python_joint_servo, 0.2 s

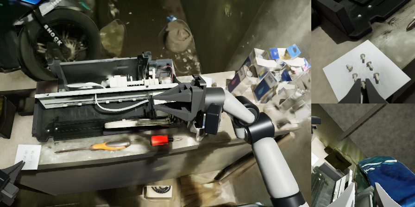R joints -4 28 -8 -109 13 -39 -72, 439 -18 280, 0 100 -1, 64 1 77, 18. L joints -14 75 -59 -81 35 -44 0, 386 362 16, 83 -41 -39, -53 -79 -31, 4. Camera 212 35 713, 46 -9 -88, -7 -100 7
right.servo_j([-0.077, 0.490, -0.137, -1.899, 0.226, -0.683, -1.256])
right.gripper.move(0.018)
left.servo_j([-0.238, 1.312, -1.032, -1.413, 0.619, -0.774, 0.005])
left.gripper.move(0.004)

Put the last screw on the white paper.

left.servo_j([-0.238, 1.314, -1.029, -1.408, 0.619, -0.773, 0.000])
left.gripper.move(0.000)
